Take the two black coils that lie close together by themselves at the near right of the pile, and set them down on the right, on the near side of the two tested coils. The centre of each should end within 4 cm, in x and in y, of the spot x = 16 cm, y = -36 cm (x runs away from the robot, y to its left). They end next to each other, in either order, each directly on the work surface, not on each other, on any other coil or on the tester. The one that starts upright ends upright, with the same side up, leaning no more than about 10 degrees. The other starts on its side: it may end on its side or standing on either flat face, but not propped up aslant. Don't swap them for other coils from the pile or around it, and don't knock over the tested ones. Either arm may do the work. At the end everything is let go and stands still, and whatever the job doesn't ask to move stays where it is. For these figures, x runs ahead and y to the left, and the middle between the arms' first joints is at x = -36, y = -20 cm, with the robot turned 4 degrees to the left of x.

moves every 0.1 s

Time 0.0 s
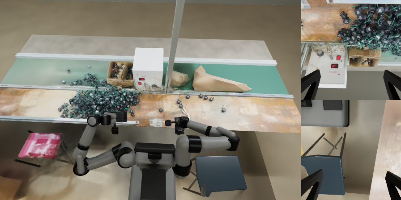C559 R554803363499600494505506600089e607713312 L446748368503582556400501504089e402745285

R495500502500501501500
R490501503
R486502504501502502494
R484503503501503503494
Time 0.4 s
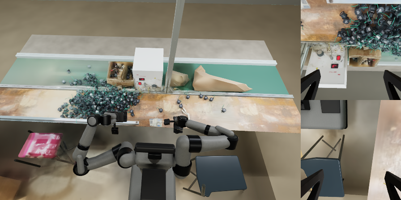C559 R551802365497600496507505600085e606715315 L446748368503582556400501504089e402745285

R485503503501503503494e494502512
R483503503500502503500e492500513
R486501506501503502500
R489499508502502501500
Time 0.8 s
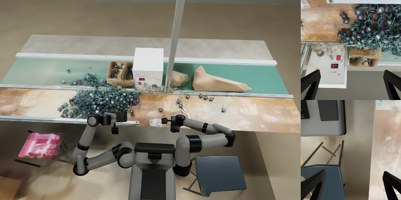C559 R545803367493600498510503599081e605717319 L446748368503582556400501504089e402745285

R489501503501502502500
R487504501500503503500
R485503503500503503500e494505510
R483503502500503503500e493504512
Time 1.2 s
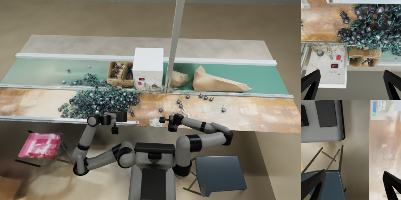C559 R540804368489599499514503599081e604719322 L446748368503582556400501504089e402745285

R485502505501503502500
R485501507502503502500
R488502504501503502500
R488504500500503503494
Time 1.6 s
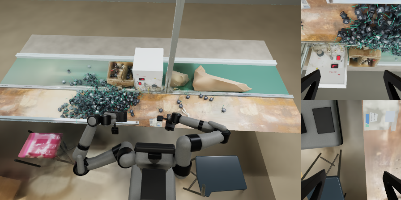C559 R535803371487599503518500598080e602722325 L446748368503582556400501504089e402745285

R487503502501504503494e495506507
R484503503501504504494e494506508
R485503503500503503500
R486502507501503503500
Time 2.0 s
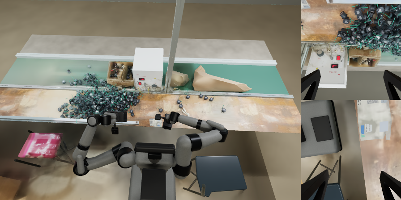C559 R529803374482598506523498597073e600725328 L446748368503582556400501504089e402745285

R485504503501504503500
R488504501500504503500
R487504500500503503500e495506506
R486503502501503503500e494504507
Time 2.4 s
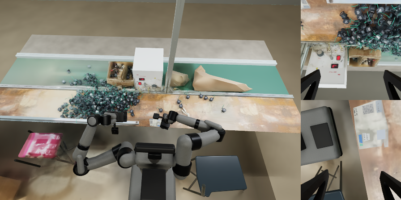C559 R525804375479597508528498596073e599730330 L446748368503582556400501504089e402745285

R485502504501504503500
R484501506502504504500
R484504503501504504500
R486506500500504504500
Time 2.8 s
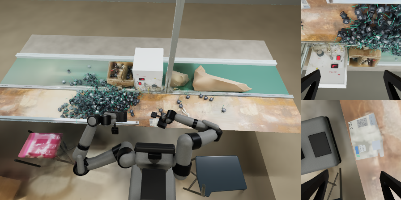C559 R519804378474596514533495594073e597735332 L446748368503582556400501504089e402745285

R488503502500503503500e494504505
R488503502500504503494e493502506
R486502505501504503494
R483500506502504504494
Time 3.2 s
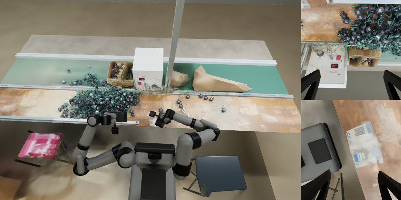C559 R514804380471594518538494592066e594738333 L446748368503582556400501504089e402745285

R483503503501504504500
R484505501500504504500
R484504503501504504500
R488503502500503503500
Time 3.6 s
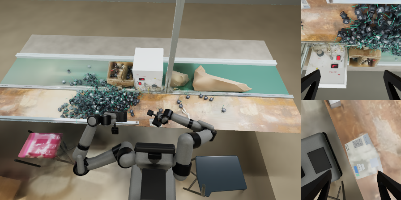C559 R508804382467592522543494590065e591744334 L446748368503582556400501504089e402745285

R487503501500503503500
R487503504501504504500
R484503503501504504500
R484504503500504504500
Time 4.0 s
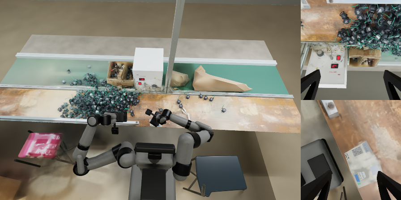C559 R504805384465590526548494587065e589749335 L446748368503582556400501504089e402745285

R483503503500504504500
R484503503501504504500
R486502502501503504500
R486502502500503504494e488523495
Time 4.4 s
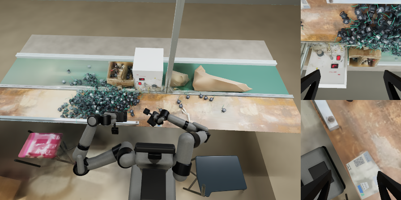C559 R498805386462588530553494585063e585755335 L446748368503582556400501504089e402745285

R486503504501504504494e486527494
R484504502501504503494
R482503499500503504500
R483500504501504504500
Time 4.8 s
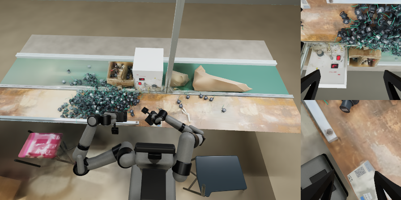C559 R493806389460585534558495581056e579765333 L446748368503582556400501504089e402745285

R483502503501504504500e479528489
R484502500501502504500
R484501500500502504500
R486502503501503503500e481519491
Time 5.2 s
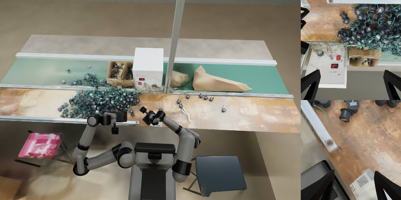C559 R488805391458582539562495578056e573772330 L446748368503582556400501504089e402745285

R483503503501503503500e477521490
R483505500500503503500
R482502501500503504500
R484504503500503503500
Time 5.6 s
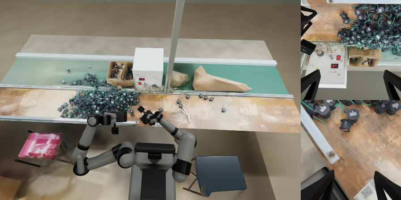C559 R483806392457580542566496575056e565778328 L446748368503582556400501504089e402745285

R487503503501502503500e482513491
R486503503501502503500e480514489
R484505501499502504500
R483504503500503503500
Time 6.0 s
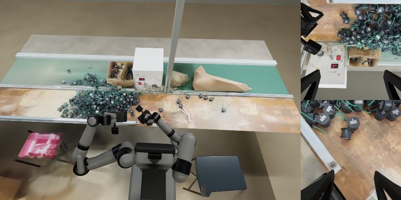C559 R478807395456578545568497573056e559782325 L446748368503582556400501504089e402745285

R485506504501503502500
R484505503501502503500
R485505504500502503500e479510489
R487504504500502502500e477511487
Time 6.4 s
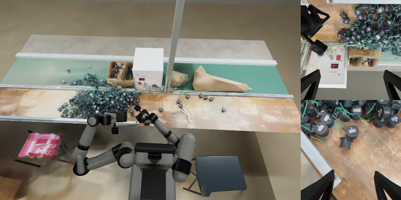C559 R473809398455575549571497570056e554784324 L446748368503582556400501504089e402745285

R487506500499501502500
R490507500
R492508501499500501500
R492506501e489504494
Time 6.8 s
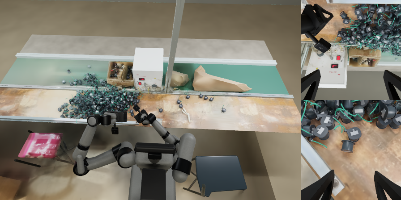C559 R471811399455575549572498569056e549786322 L446748368503582556400501504089e402745285

R493505502e489505493
R493506500499500501500
R494506500
R495506501
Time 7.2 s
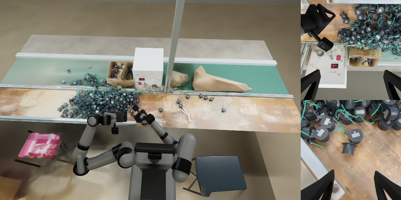C559 R469813400455575549572498569056e546787321 L446748368503582556400501504089e402745285

R494505501500501501500
R494504501e492503495
R495504500
R495505499
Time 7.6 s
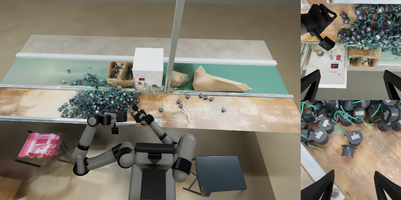C559 R468814401455574550573498568056e544787320 L446748368503582556400501504089e402745285

R495505500
R495505500
R496505501
R496505502
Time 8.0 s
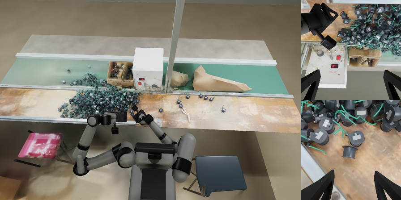C559 R467816401455574550573498568056e544787320 L446748368503582556400501504089e402745285

R497505502
R497504501e494502496
R497502500e495502496
R497501498
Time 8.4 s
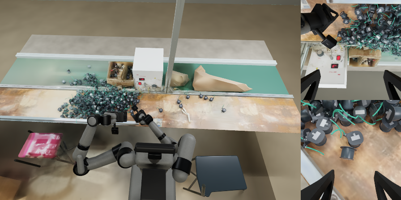C559 R467817402455574550573498568056e543787320 L446748368503582556400501504089e402745285

R497500498
R497500498
R497500498
R498501498
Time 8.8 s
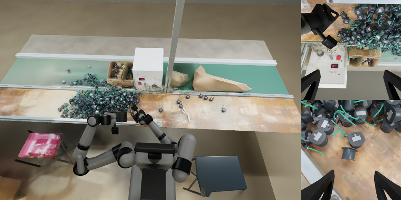C559 R466817402455574550573498568056e542787320 L446748368503582556400501504089e402745285

R499501499
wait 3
R497505500500499500500
R494509501500498500500
R492511502500497500500
R491510504
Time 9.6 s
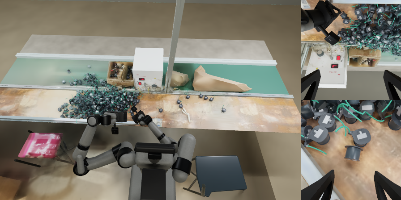C559 R464822402454575547571500570056e542787320 L446748368503582556400501504089e402745285

R491508506501497501500
R491508506501497500500
R494507506
R493506508
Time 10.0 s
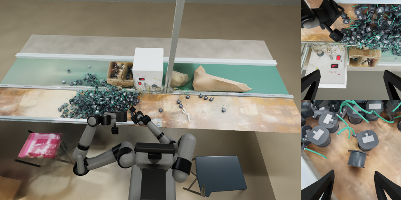C559 R461826403452575546569500572056e541786322 L446748368503582556400501504089e402745285

R492507509
R492508510
R496504508
R497502508
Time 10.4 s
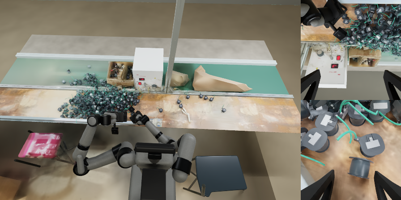C559 R458829405452575546569500572056e538785324 L446748368503582556400501504089e402745285

R496503508
R498503507501500500494
R499501504501500500494
R501500503501500500488
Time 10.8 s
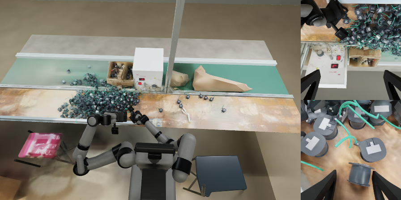C559 R457830406451574546569500572048e537784325 L446748368503582556400501504089e402745285

R501499503501500500488
R502499503501500500488
R502499503501500500488
R501499502501500500488
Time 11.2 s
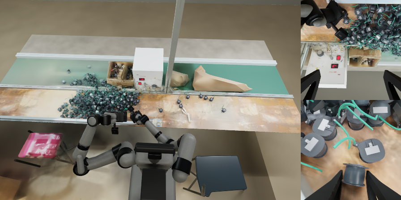C559 R457830407451574547569500572033e537784325 L446748368503582556400501504089e402745285

R501499501501500499488
R500499501500500500494
R501500501500500500494
R500496500500500500494
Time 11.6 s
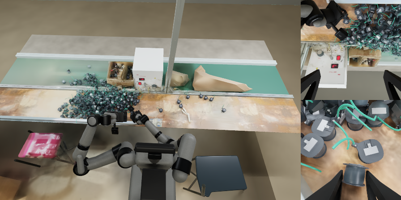C559 R457830407451574547569500572032e537784325 L446748368503582556400501504089e402745285

R500492500500500500504
R499486500
R500484500
R499483499
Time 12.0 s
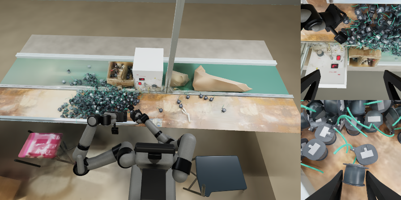C559 R457825408451574547569500572032e537784325 L446748368503582556400501504089e402745285

R499484499
R499491498
R500490499
R501488498
